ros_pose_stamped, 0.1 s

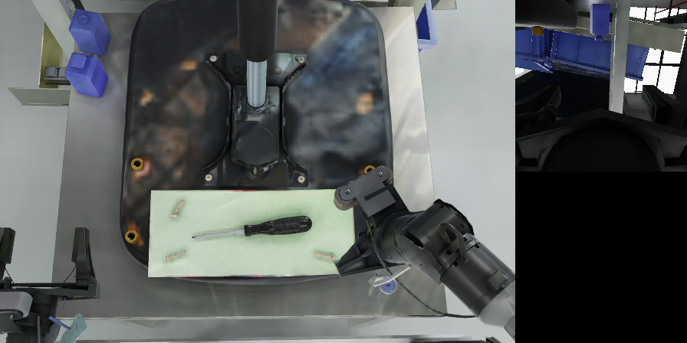R 183 -166 88, 17 9 -98, -44 90 0, 8. L 188 290 127, 100 -2 -5, 2 100 -3, 86. Camera 27 3 919, 30 0 -95, -2 -100 0
right_pose: {position: {x: 0.1826, y: -0.1656, z: 0.0880}, orientation: {x: -0.226, y: 0.969, z: 0.024, w: 0.094}}
right_gripper: {position: 0.0075}
left_pose: {position: {x: 0.1877, y: 0.2903, z: 0.1273}, orientation: {x: -0.004, y: 0.726, z: -0.018, w: 0.688}}
left_gripper: {position: 0.0858}

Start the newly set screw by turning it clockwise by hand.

right_pose: {position: {x: 0.1825, y: -0.1662, z: 0.0863}, orientation: {x: -0.128, y: 0.987, z: 0.009, w: 0.099}}
right_gripper: {position: 0.0039}
left_pose: {position: {x: 0.1877, y: 0.2902, z: 0.1274}, orientation: {x: -0.005, y: 0.725, z: -0.019, w: 0.688}}
